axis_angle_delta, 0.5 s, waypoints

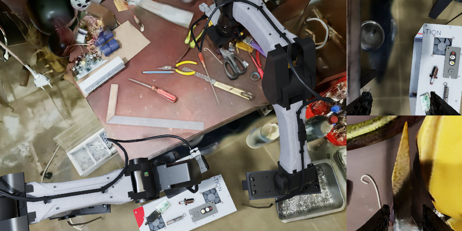R 459 -176 36, 4 1 -100, 47 -88 1, 33. L 56 -9 70, 14 -37 -92, -93 -36 0, 55. Camera 8 17 898, 25 -2 -97, -9 -100 0

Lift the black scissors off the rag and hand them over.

right position: 0.2 0.2 -1.0; rotation: 0.09 0.80 0.60 0.8; gripper: 3.3
left position: 13.5 1.3 5.5; rotation: -0.55 -0.30 0.78 42.8; gripper: 8.8
